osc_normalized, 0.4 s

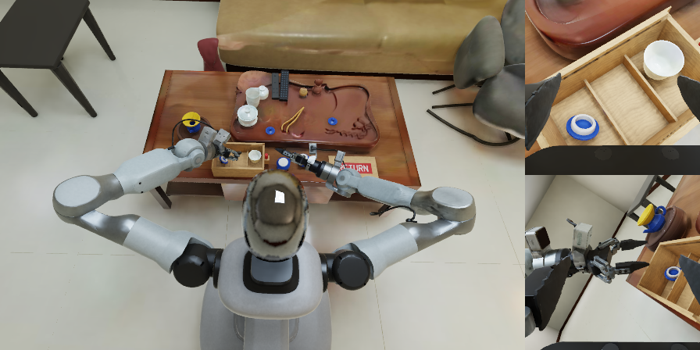R 467 -21 209, 41 91 4, 48 -18 -86, 85. L 521 171 130, 57 -37 -73, -55 -83 0, 91. Camera -157 22 1176, 47 1 -88, 4 -100 1

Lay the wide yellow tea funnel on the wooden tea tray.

[0.000, 0.000, 0.000, 0.000, 0.000, 0.000, -0.85, 0.123, 0.342, 0.093, -0.024, -0.052, 0.126, -1.00]
